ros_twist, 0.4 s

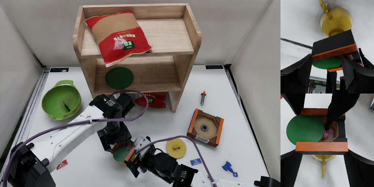R 199 29 104, 54 77 -33, 82 -57 -1, 78. L 223 87 132, -2 3 -100, 47 -88 -3, 55. Camera 0 11 831, 56 -2 -83, -1 -100 2

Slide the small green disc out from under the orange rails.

right_twist: {linear: {x: 0.000, y: 0.000, z: 0.000}, angular: {x: 0.00, y: 0.00, z: 0.00}}
right_gripper: {position: 0.037}
left_twist: {linear: {x: -0.005, y: 0.000, z: -0.004}, angular: {x: 0.04, y: 0.00, z: -0.03}}
left_gripper: {position: 0.055}
